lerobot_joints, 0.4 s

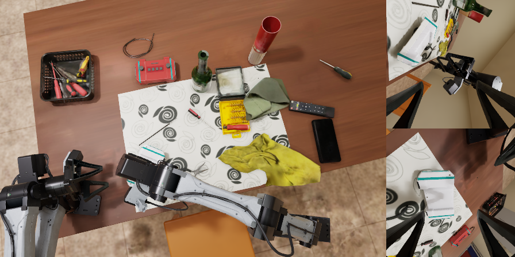R joints 77 135 131 -60 1 -88, 134 147 128, 12 42 -90, 24 87 43, 97. L joints 16 28 23 -76 78 -34, 97 256 175, 30 -93 -21, 46 -5 89, 97. Camera 102 -18 946, 22 2 -98, 10 -99 0
{"right_j1.pos": 76.6, "right_j2.pos": 135.3, "right_j3.pos": 130.8, "right_j4.pos": -59.5, "right_j5.pos": 0.9, "right_j6.pos": -88.2, "right_grip.pos": 99, "left_j1.pos": 16.4, "left_j2.pos": 28.3, "left_j3.pos": 22.8, "left_j4.pos": -76.0, "left_j5.pos": 78.1, "left_j6.pos": -33.7, "left_grip.pos": 99}

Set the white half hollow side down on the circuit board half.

{"done": true}
